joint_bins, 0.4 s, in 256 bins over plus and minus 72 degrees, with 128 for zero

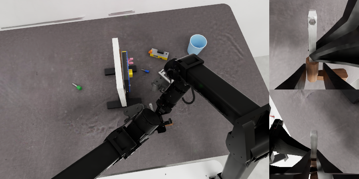R joints 17 117 90 -80 -40 -34, 281 -106 96, -41 55 -73, 53 -50 -68, 7. L joints -58 106 70 -14 4 -63, 251 -106 86, 28 -58 -77, -2 -80 60, 27. Camera 149 -6 747, 35 -4 -94, -14 -99 -1

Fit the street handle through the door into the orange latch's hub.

128 128 128 128 128 128 0 128 122 126 124 128 128 78
